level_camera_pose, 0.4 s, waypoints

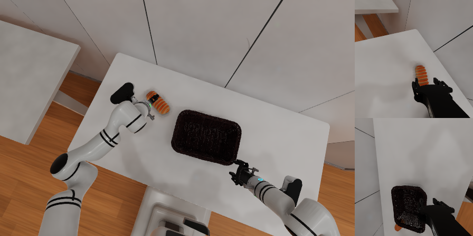R 230 739 -27, -16 93 32, -25 28 -93, 43. L -122 780 269, 2 89 46, 77 -31 55, 62. Camera 889, 0 97 24, 100 0 0
R558685243484593532475528407043 L470695317502589546577469555062

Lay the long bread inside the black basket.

R558685243483593532475528407044 L474700317501589546577471556062
